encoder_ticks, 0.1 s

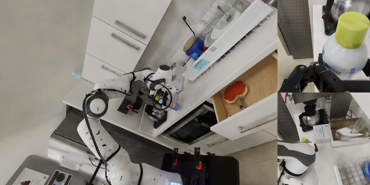R joints -26 26 19 -116 48 111 39, 530 116 146, -15 83 -54, 98 19 2, 66. Camera 0 -766 542, 49 86 -16, 30 -34 -89
1747,2347,2266,723,2594,3307,2491,66

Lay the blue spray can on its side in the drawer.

1738,2328,2268,717,2596,3287,2509,26
